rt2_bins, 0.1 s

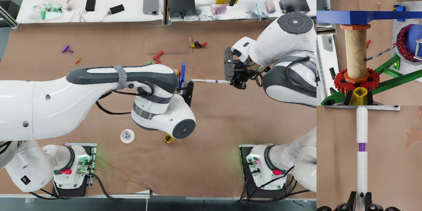R 322 -297 291, 8 -2 -100, 99 -8 8, 14. L 328 37 294, 75 18 -63, -65 6 -76, 18. Camera -10 28 930, 33 2 -94, 0 -100 -3

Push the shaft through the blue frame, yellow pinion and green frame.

0 128 128 128 128 128 128 255 128 128 128 128 128 128 255
